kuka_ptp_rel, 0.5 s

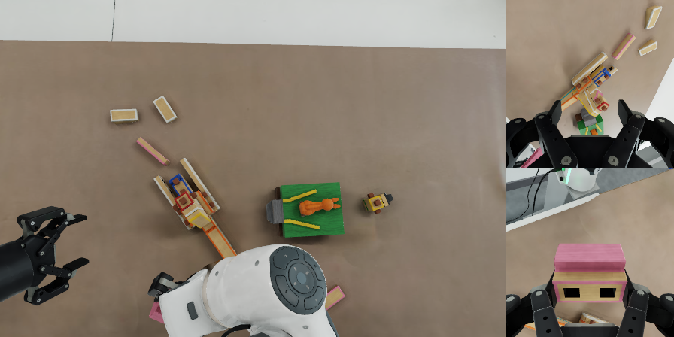R joints 58 -2 -9 -117 41 125 -127, 298 128 241, -28 53 -80, 47 80 37, 64. L joints -16 -41 6 -149 -22 127 -81, 412 292 261, 28 -39 -88, 94 -4 33, 79. Camera 452 1 864, 15 -2 -99, 0 -100 2

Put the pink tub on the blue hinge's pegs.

R: PTP_REL {A1 -5.82, A2 7.35, A3 -3.77, A4 8.68, A5 15.85, A6 -15.02, A7 -0.46}
R: GRIP(23.3)
L: GRIP(79.7)
